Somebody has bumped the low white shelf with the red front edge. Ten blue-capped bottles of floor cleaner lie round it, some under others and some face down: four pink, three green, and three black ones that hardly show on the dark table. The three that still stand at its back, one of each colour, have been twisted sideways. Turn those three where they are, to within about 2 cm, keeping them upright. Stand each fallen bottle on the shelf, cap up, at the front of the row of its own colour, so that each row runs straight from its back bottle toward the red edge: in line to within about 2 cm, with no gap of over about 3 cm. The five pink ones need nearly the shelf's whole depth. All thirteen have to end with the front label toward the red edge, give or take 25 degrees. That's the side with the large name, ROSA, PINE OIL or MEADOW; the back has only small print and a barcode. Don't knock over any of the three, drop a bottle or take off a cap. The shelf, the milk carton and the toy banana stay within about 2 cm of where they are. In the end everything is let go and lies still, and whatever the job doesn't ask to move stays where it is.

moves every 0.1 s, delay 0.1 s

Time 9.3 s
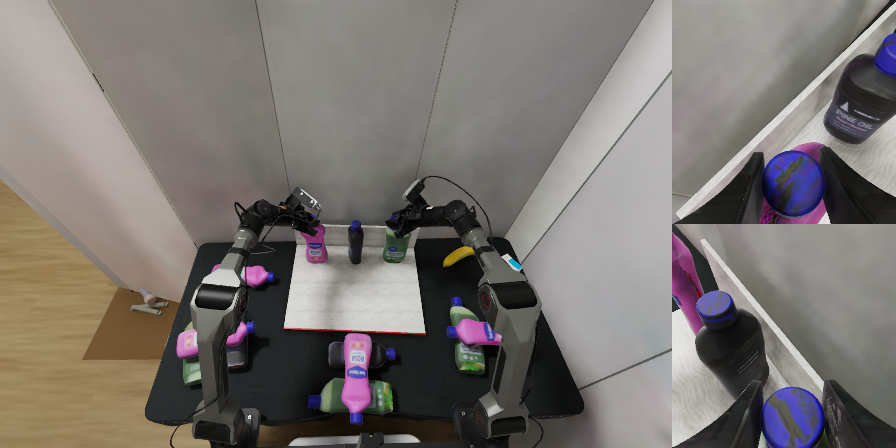C550 R545687413433561543556504582030 L485687413556567550568498427030

R498485502504500502490 L500488502503499499490
R499489502503500501490 L499491501
R499492501 L498495501
R500493501 L499497501
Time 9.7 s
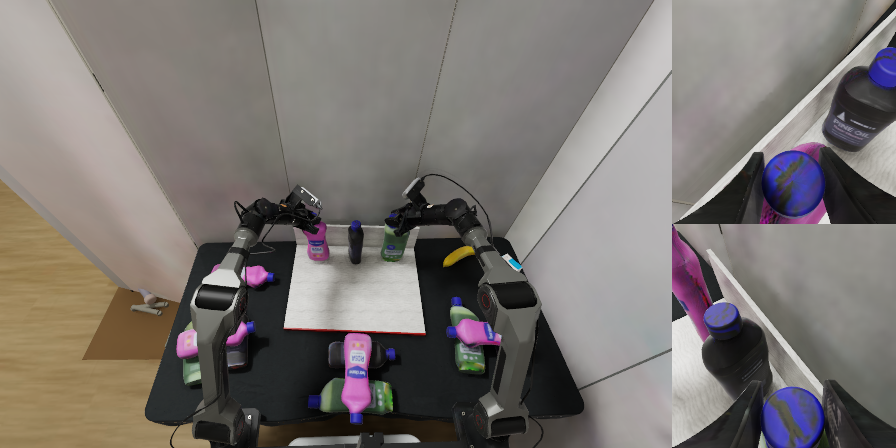C550 R544684414432559544556503583030 L486684414557565551568498427030

R500496500
R500497500
hold
hold
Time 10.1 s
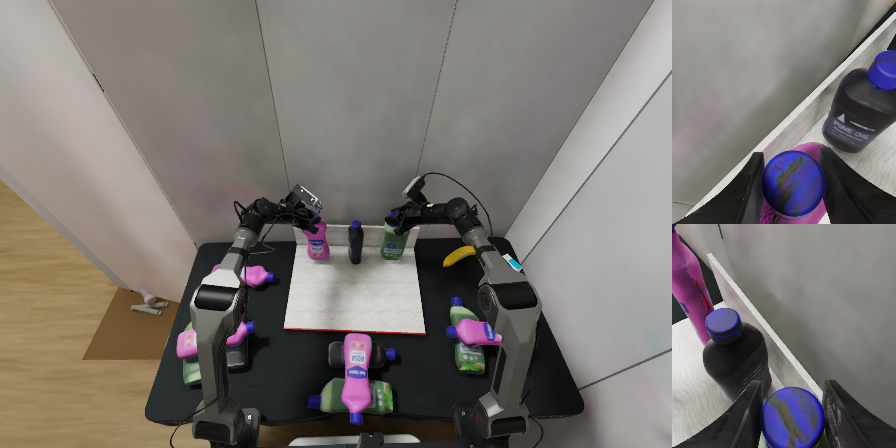C550 R544683413432558545556502583030 L486684414556565551568498427030

hold
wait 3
R503502502 L499503503
R506504503 L497505507
R506508503 L497508507
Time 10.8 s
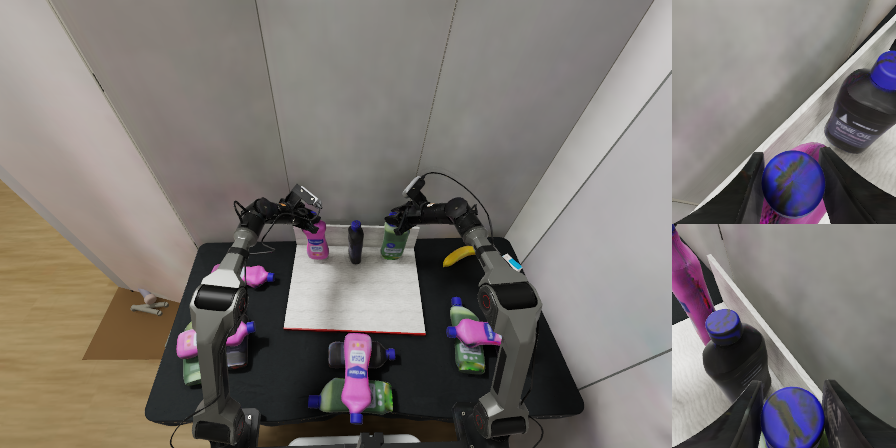C550 R544683414432558545556502583030 L485684414556564552569499427030

R505513502 L497512505
R504516502498501500537 L497518503
R503519502497501500537 L497522503497500501490
R503517500496501500529 L498520502497500501536
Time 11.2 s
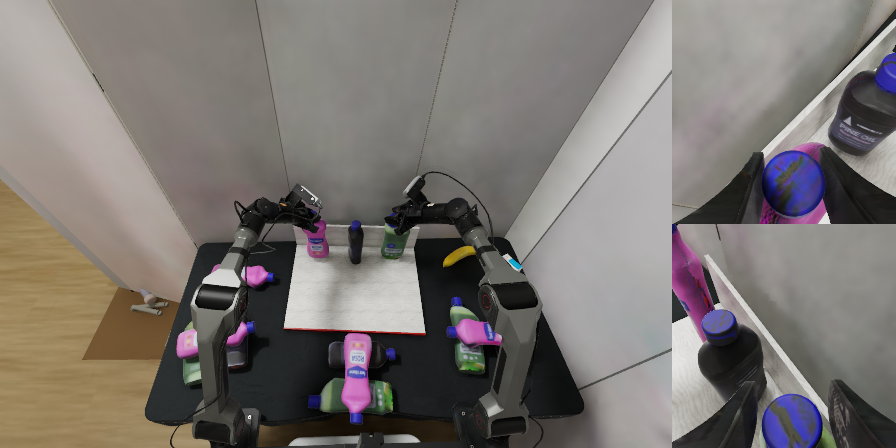C550 R544681415432556548557499582057 L485685415556564552568500427030

R502524498495499499509 L498516502497500500536
R502528497493499498500 L497513502497500500529
R502528497493499498500 L497519499495501501509
R502529497493499499500 L497525497494502502500
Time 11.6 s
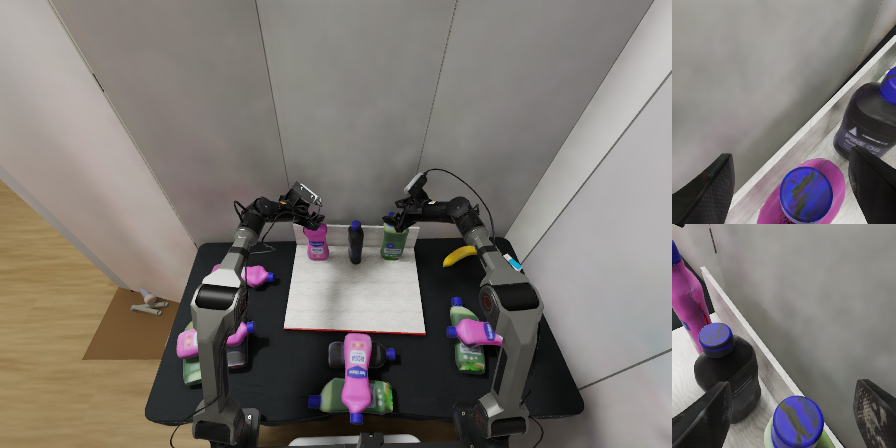C550 R544679415432555549557498582065 L486682417556561556569502428065

R503529497493499499500 L497528496493502502500
R502528496493499499500 L498527495493502502500
R501524497494499499500 L498524496494502502500
R500516497496499499500 L499518496495501502500
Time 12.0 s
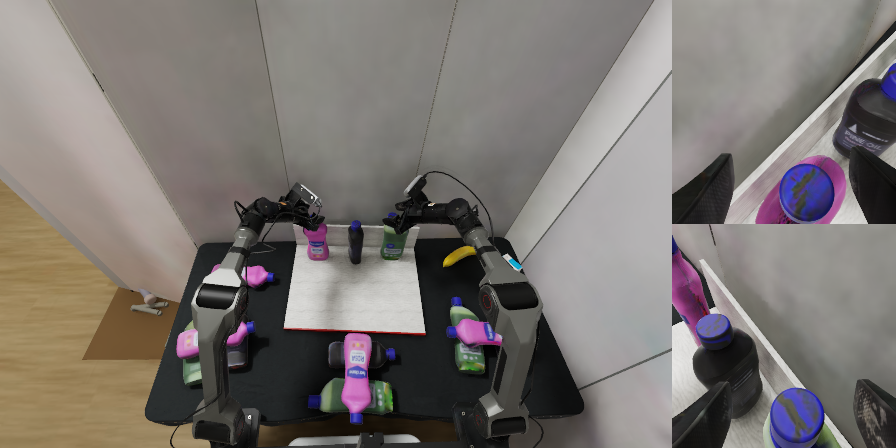C550 R545684415433557547558501582065 L485685416556563553569499427065

R508498491 L494502493
R517483486 L488488489
R520475479501497497535 L482475485
R519469475503495494535 L478463482
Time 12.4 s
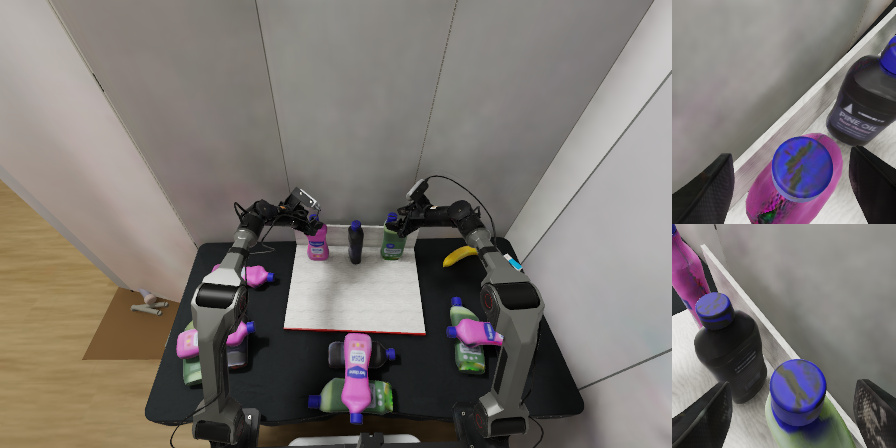C550 R549684412433559545557503582080 L483686413556566550568497427065

R502481459507485483520 L511461485506511499500
R487495445510476473500 L545465487509521499500
R474508432512469468500 L566484490508526498500
R466514425512466466500 L575504490505527497500
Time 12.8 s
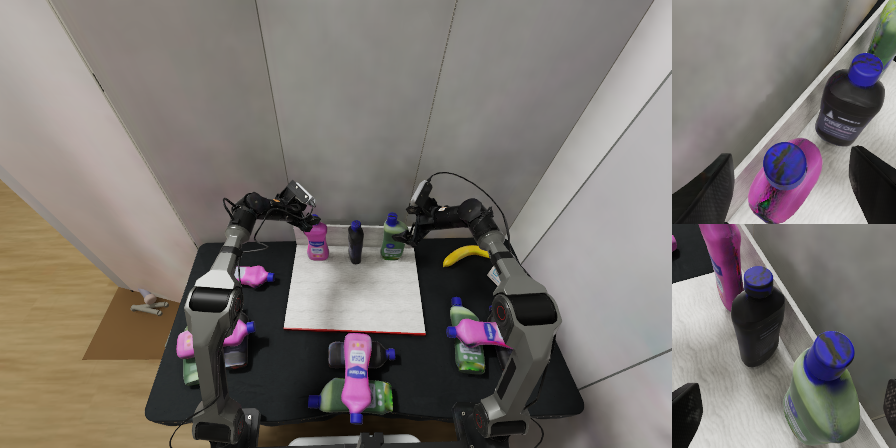C550 R548680396439571536536484592099 L489676410564562545556502417065

R465518423512465468500 L560521492501521496500
R467520424512465469500 L544527495499516495500
R468521426513465471500 L525520498499510495500
R469521428513465473500 L515511500500507496500
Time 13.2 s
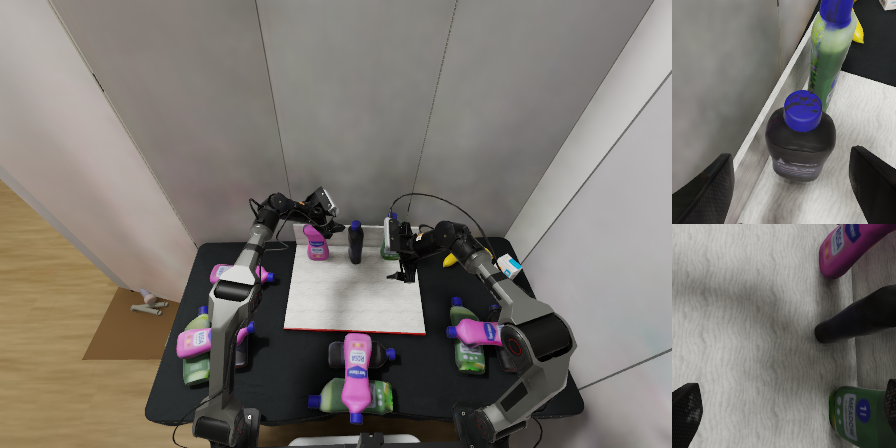C550 R537688369455586522487469594099 L505686409574560530538499408065

R469521429514465475500 L509500500501504497500
R470522430514465476500 L506495500
R470523431515464477500 L504495499
R471523431515464478500 L503495499
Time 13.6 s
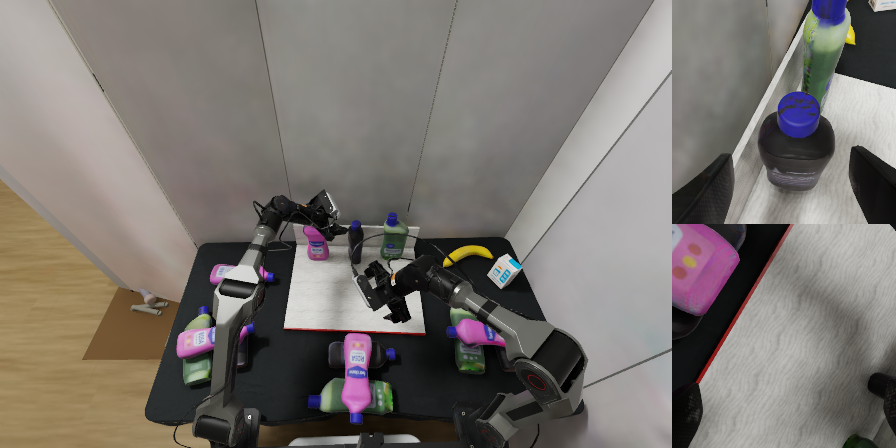C550 R526697343473594518440469573099 L506688410576559528535499407065

R472523433515463479500 L503495499
R473523433516462480500 L503495499
R476522442516465482500 L503496499
R481523449515469482500 L502496500
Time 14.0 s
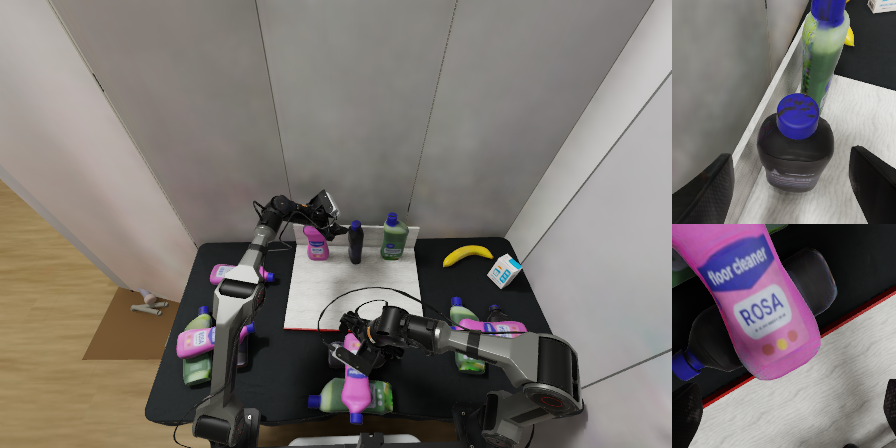C550 R517705319485596525409477533099 L506687410576558528535498406065

R487518463513475485500 L502497500
R491514473511480488500 L502498499
R495509484508487492500
R498505491506492494500
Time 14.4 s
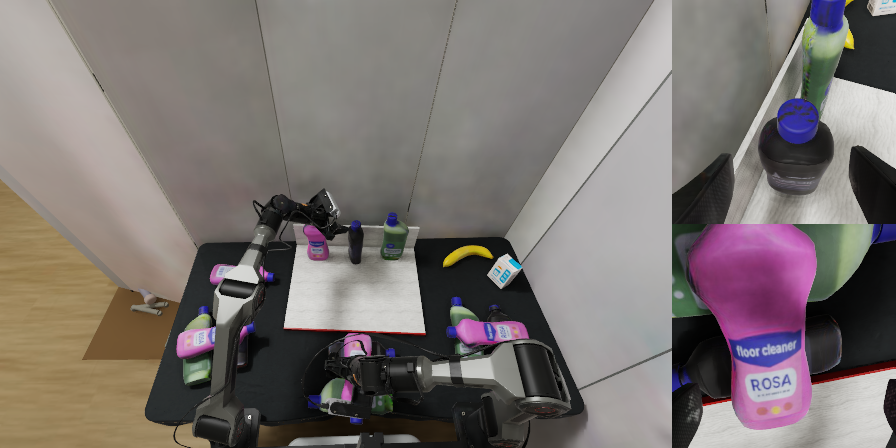C550 R513710308490594533401487506099 L507686410577558528535499406065

R499502496504496497500
R500501499502498498500
hold
hold
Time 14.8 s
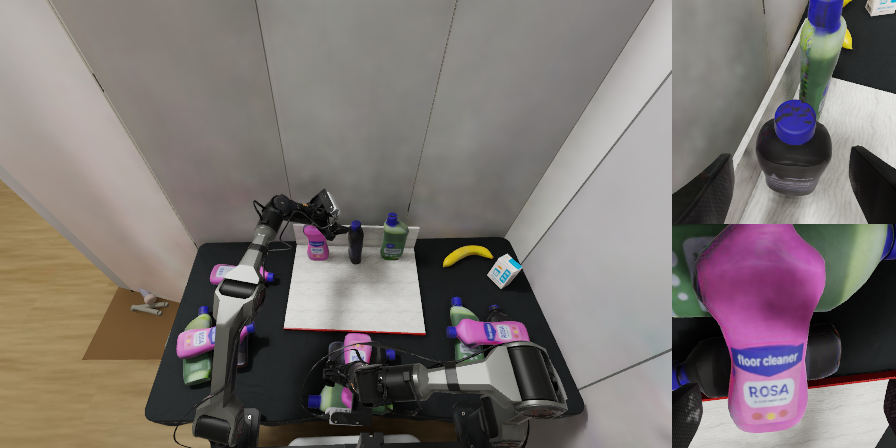C550 R513711307491593535401490503099 L507686409577558528535499406065

hold
hold
hold
hold
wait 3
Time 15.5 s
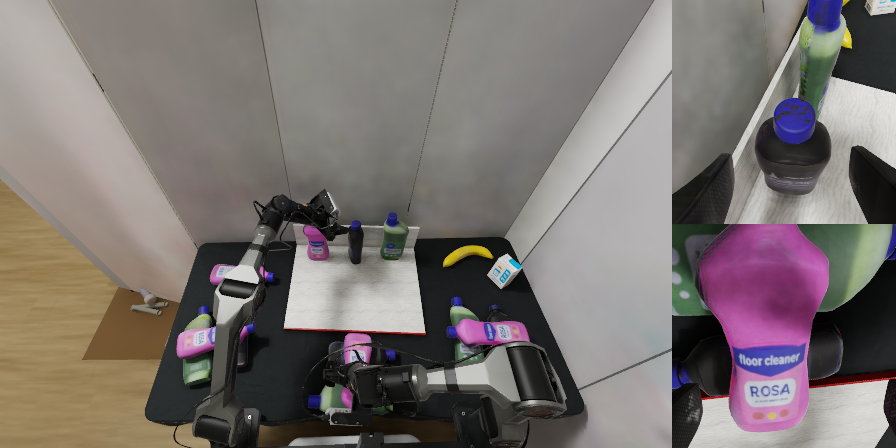C550 R513711307492593536401490502099 L507687409577558528535498406065

L510505503
L520510506
L527514509
L529517511
L522516512
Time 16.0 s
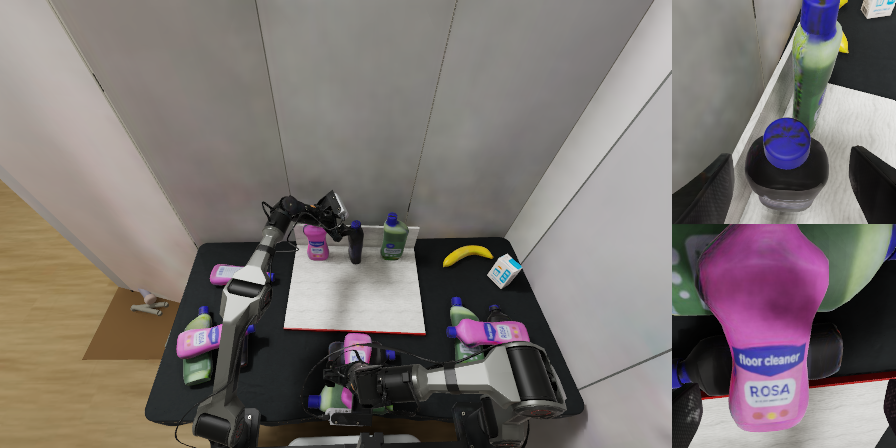C550 R513711307492593536401490502099 L515690410578557526533498405065

L516514511
L510510510
L507508508
L503505506
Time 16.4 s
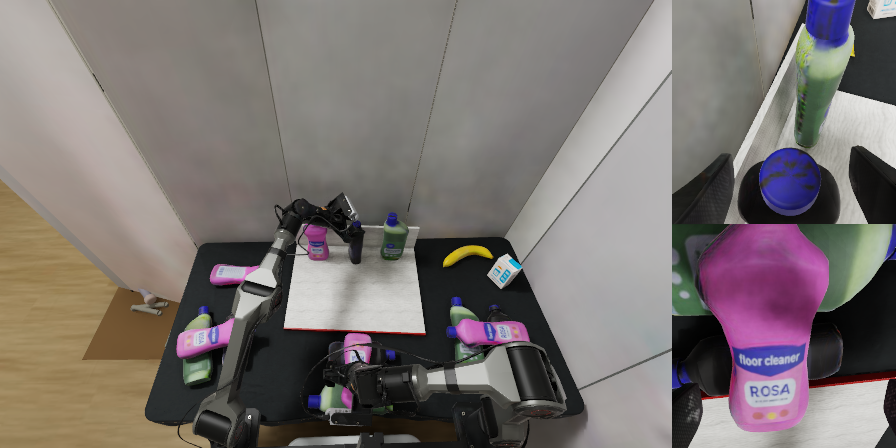C550 R513711307492593536401490502099 L520694413577557527534498406065

L500504504
L499502503499499501460
L498502502500499501460
L498502502500499501460
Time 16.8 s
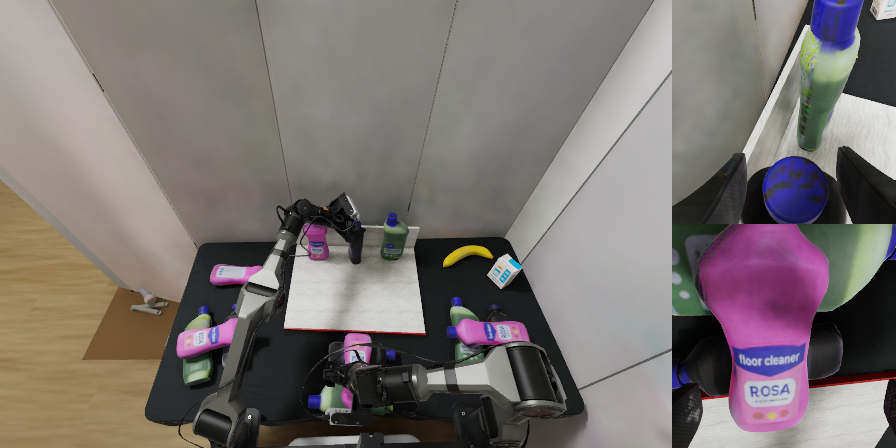C550 R513711307492593536401490502099 L521694413577558526534498406031

L498502503500499501469
L498502503500499501470
L498502502500499501470
L498502502500499500470
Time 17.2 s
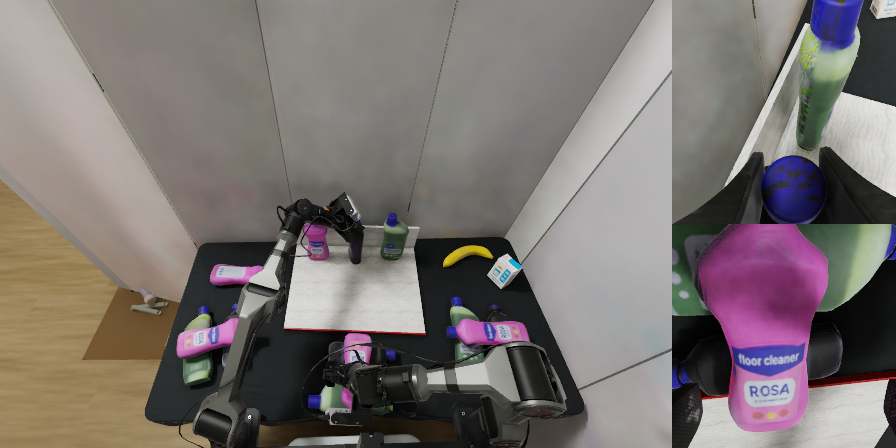C550 R513711307492593536401490502099 L521694413577558526534498406031

L498502502
L498502502
L498493500
L498485498501499499490
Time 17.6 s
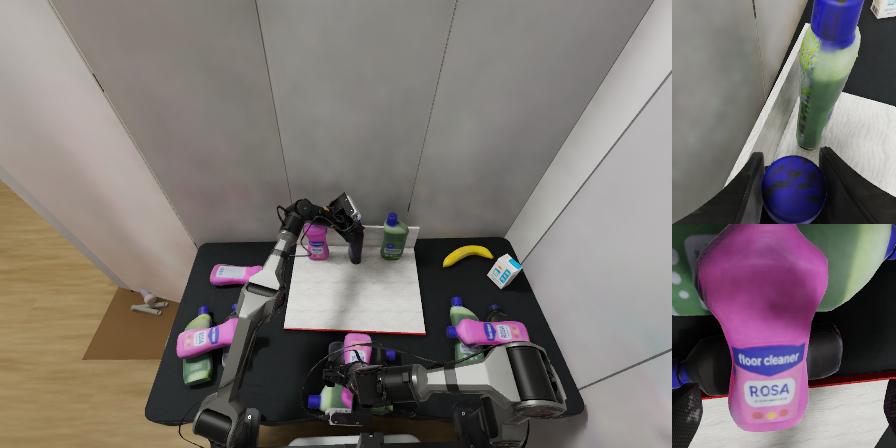C550 R513711307492593536401490502099 L521694413577558527534498406031

L499482498501497499490
L499480498502494499490
L499480499502489498490
L500480500503486498490
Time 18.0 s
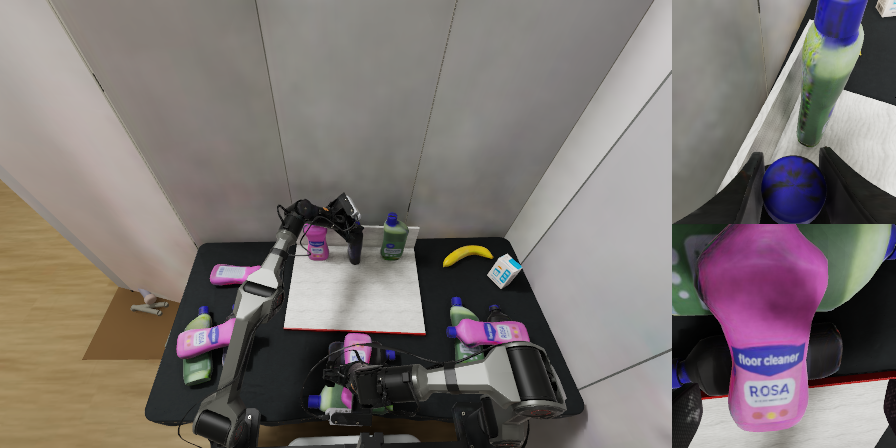C550 R513711307492593536401490502099 L520694413574560530540497408031

L500480502503478498490
L500480504503472497490
L499480505503466497490
L497480506504463497490
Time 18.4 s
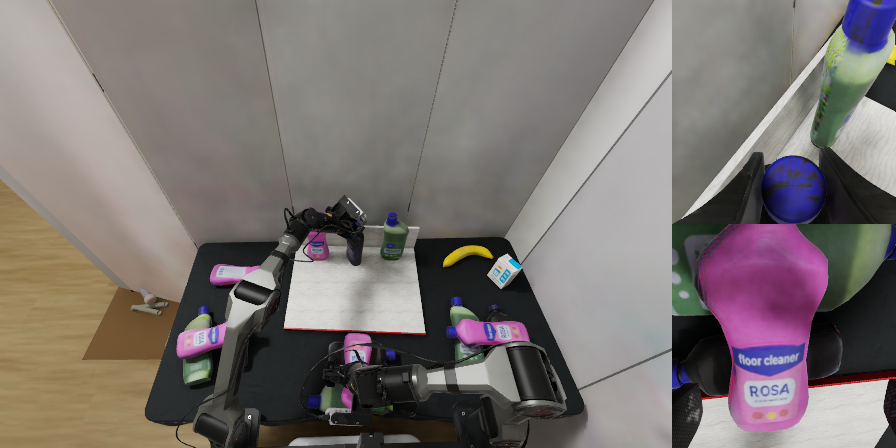C550 R513711307492593536401490502099 L521694412562561549563498423031

L496479506504461497490
L496481506504466497490
L496480506505473497490
L494480506505471497490
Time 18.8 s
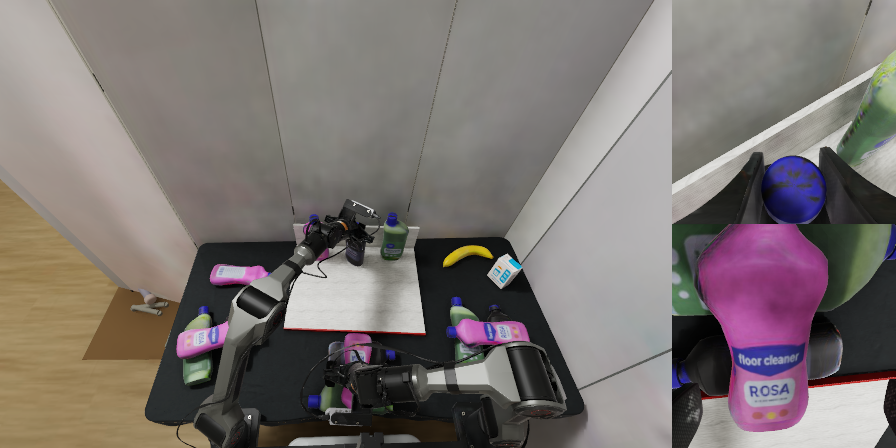C550 R513711307492593536401490502099 L521694413538562569588499453031

L494481506505467497490
L493480507505464497490
L494480506505464498490
L494481505505469499490
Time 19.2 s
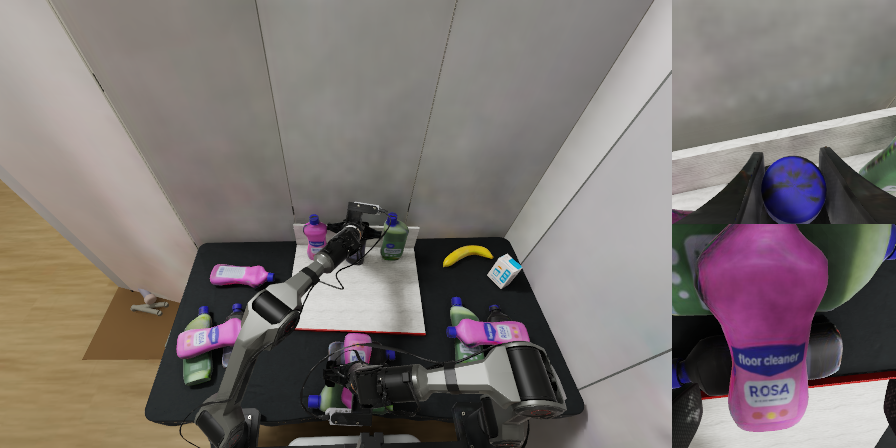C550 R513711307492593536401490502099 L520694414509561579599500489031

L493481503504474499490
L494482503504484499490
L495482502504492499490
L496482503504497499490
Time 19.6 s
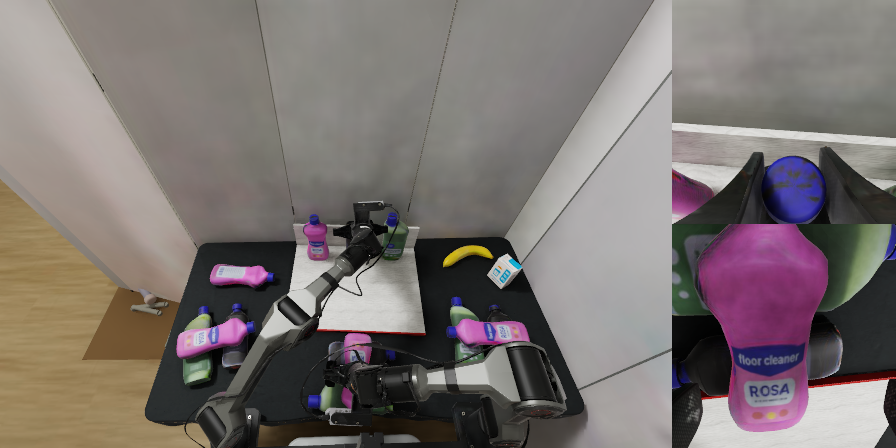C550 R513711307492593536401490502099 L519694415492561579599501510031

L496482503504499500490
L497482503504499500490
L497482503504499500490
L497482503504499500490
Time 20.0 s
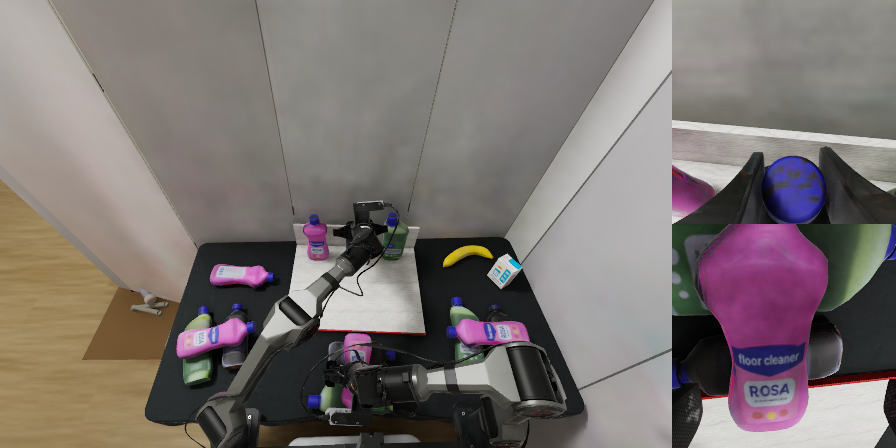C550 R513711307492593536401490502099 L519694415490560579599501512031

L498483502504500499490
L500485501503501498490
L502486501503501498490
L503487501502501498490
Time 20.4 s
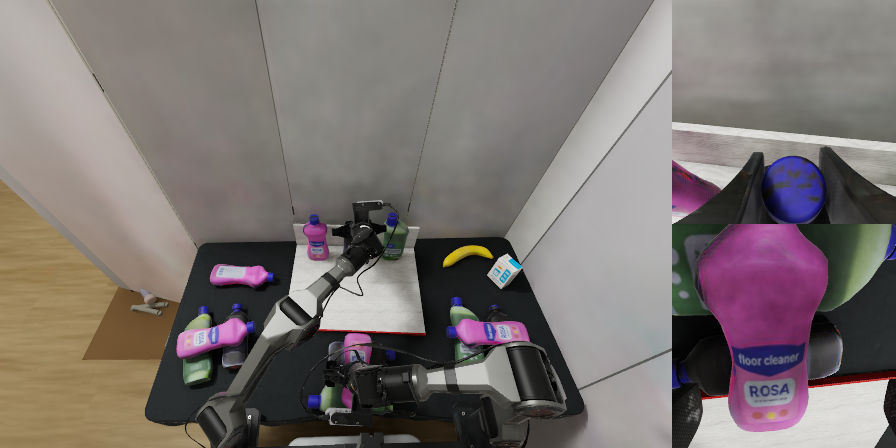C550 R513711307492593536401490502099 L518693415488560579599503512031

L503489501502501498490
L502492501
L502498500
hold
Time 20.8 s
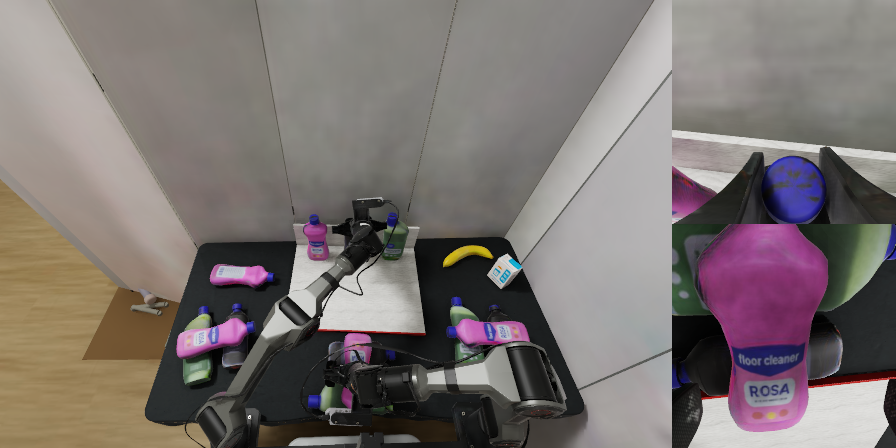C550 R513711307492593536401490502099 L518690415490558581599501512031

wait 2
R505515502500501495500 L501503504499501497490
R510530505500502490500 L500505508498501495490
R512537508499502489500 L500508508499500496490
R513537509499502490500 L499512507
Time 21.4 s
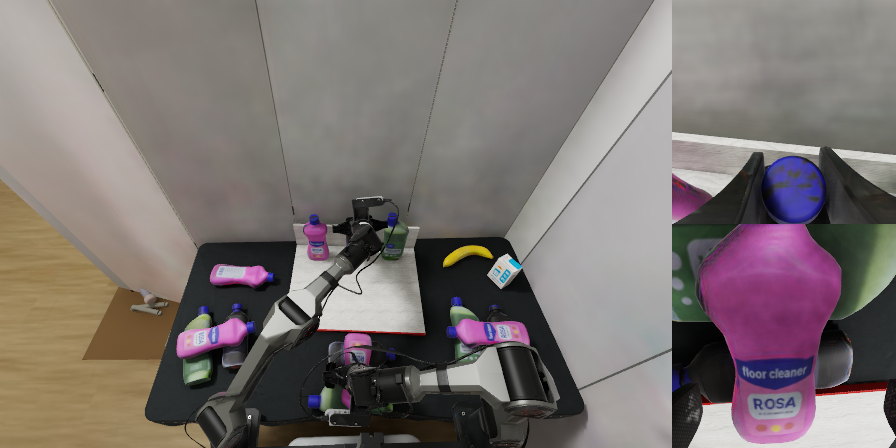C550 R515717308500593536400498504099 L519690416493559581599497511031

R509531509499502494500 L499518504498500500490
R505526508 L499523503
R503519507 L499522502497500501536
R503515506 L500519501497499500536
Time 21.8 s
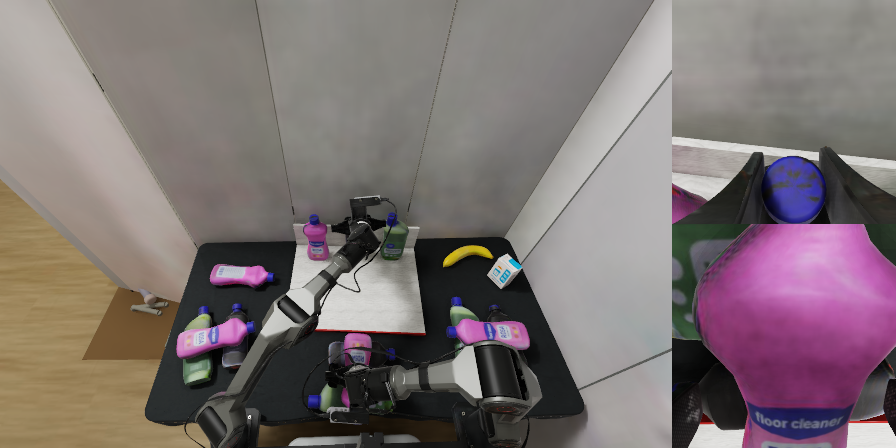C550 R516726310505593536400503505099 L518692418494559580599496510037

R503510504 L499514500498499500529
R503507502 L496522498495498502509
R503505501500500500460 L496525493494498503500
R503504501500500500460 L496525487493498504500
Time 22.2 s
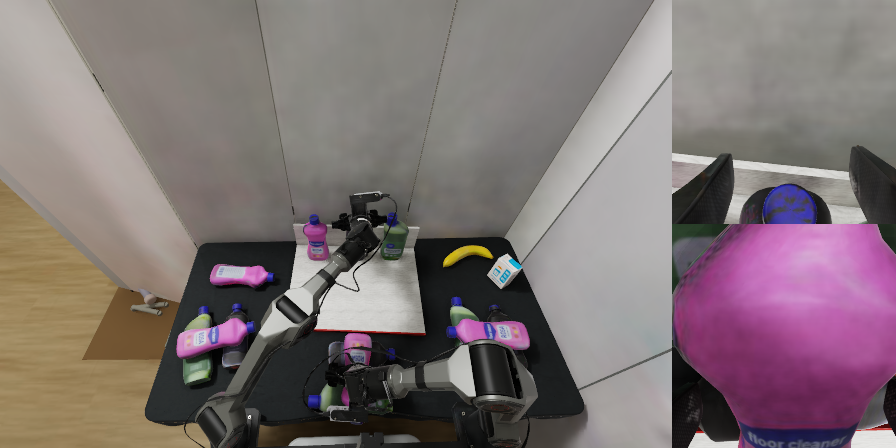C550 R516727311504593536400503505084 L519686419497555583599493509065

R504504501500500500460 L497517478492498504500
R504503501500500499460 L500509470493498504500
R504498501500500499460 L486514460485504510534
R504493501500500499460 L469523454477510518534
